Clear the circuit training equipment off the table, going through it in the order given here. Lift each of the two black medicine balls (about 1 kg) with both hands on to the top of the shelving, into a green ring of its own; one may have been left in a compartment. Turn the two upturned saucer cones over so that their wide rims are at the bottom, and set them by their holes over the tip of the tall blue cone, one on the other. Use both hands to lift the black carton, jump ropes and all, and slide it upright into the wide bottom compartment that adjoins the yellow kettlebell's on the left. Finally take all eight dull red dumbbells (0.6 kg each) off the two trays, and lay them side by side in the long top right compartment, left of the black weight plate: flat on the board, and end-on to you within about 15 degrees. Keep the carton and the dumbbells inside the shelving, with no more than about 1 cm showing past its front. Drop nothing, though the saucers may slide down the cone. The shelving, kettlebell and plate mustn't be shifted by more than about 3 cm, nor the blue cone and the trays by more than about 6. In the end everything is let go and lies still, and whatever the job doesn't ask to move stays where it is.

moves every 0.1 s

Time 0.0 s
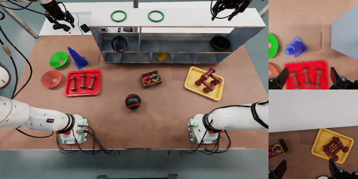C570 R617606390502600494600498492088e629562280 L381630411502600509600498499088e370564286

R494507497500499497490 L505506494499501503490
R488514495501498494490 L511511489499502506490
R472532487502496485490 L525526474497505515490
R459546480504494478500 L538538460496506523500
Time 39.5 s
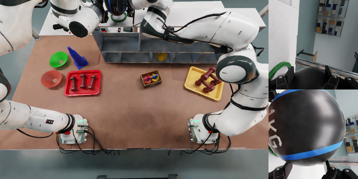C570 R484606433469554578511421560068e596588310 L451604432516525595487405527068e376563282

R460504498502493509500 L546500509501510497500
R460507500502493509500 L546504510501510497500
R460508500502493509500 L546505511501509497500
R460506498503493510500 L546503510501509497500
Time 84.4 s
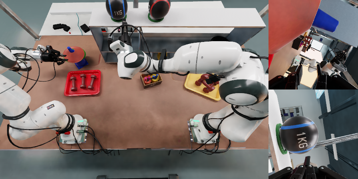C570 R481608402494472596515405473001e587580290 L357676385599508492511412546034e330594314

R561570510521470490500 L578471430470532532500
R568580497506469490500 L565478428474532537500
R570583486496471490500 L557482427477532540500
R567583476489476490500 L551485429481533542500
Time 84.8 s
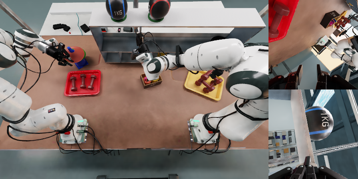C570 R501631406464463586517407467001e595576292 L376669364579534450559438552034e349579308

R562584471485480490500 L549486430484534543500
R560584465484486490500 L543490439490534544500
R559583462484491491500 L538492447496535544500
R556582456485495491500 L530495458503535544500
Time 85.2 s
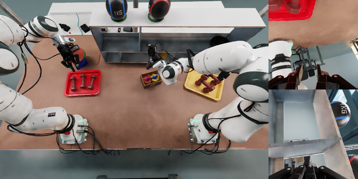C570 R521656399451479585513402483001e599572288 L389664346532553422594478524034e364571301

R555582452485497491500 L525496466508536543500
R557580450485498491500 L524498474513537542500
R560576452487499492500 L525500480516537540500
R561568449488499492500 L533504490521538536500
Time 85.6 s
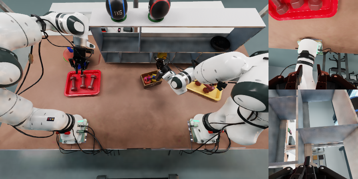C570 R540680384450497586507400500001e595572281 L397663339473563427596520482034e376568295

R561564446489499492500 L539508499525539532500
R561561443490499492500 L545511507529541527500
R561559441490498492500 L549513513530542525500
R558557446491499492500 L560518515532543520500
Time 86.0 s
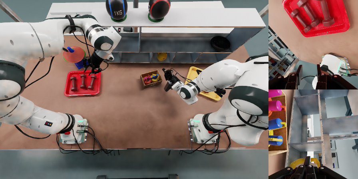C570 R557696369450510586501401512001e593572279 L408663341433564463573551455034e385568290

R552556451492499492500 L570524515532543516500
R528551472495498494500e441540488 L581532512530542509500
R508547491498498495500e434548487 L587536509528542504500
R488543510500498496500 L589539507526541501500
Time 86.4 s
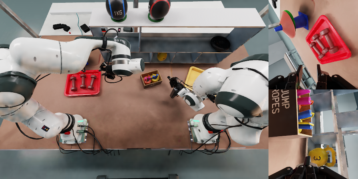C570 R570709357452520585498402522001e585577279 L432668345420556520540576449034e396571289

R475542520502497496500 L589539505525540499500
R475535522502498496500e447551488 L587544498522538496500
R481530521502499497500e456545485 L584550491518536494500
R489522514502500497500 L580556484514535492500
